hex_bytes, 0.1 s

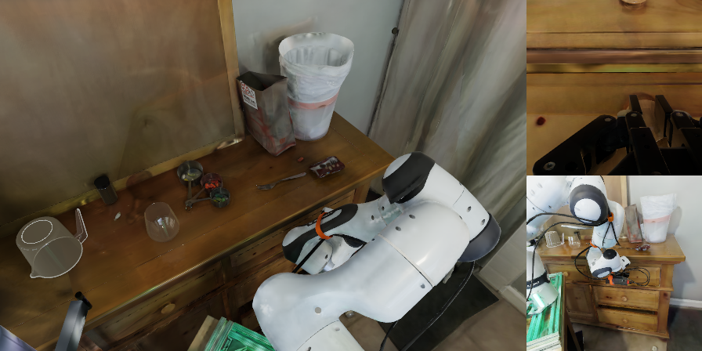R 123 1046 681, -29 82 49, -85 0 -52, 20. Camera 860, -1 73 69, 100 1 0

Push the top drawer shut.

8908017E9800800800C44
